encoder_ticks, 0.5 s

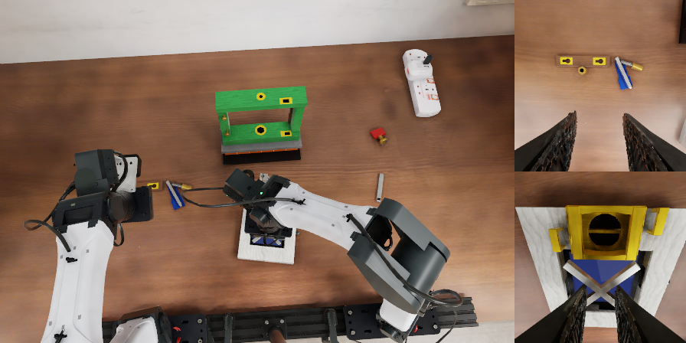R joints 49 108 66 -47 0 59, 215 2 36, 0 1 -100, -16 -99 -1, 28. L joints 8 72 51 -50 2 7, 267 281 142, 35 1 -94, 1 -100 0, 48. Camera 27 34 909, 36 -2 -93, -6 -100 -1
2604,3280,2803,1509,2046,2714,28,2137,2863,2630,1480,2070,2130,48

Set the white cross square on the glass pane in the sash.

2601,3293,2800,1521,2058,2712,21,2137,2863,2630,1480,2070,2130,48
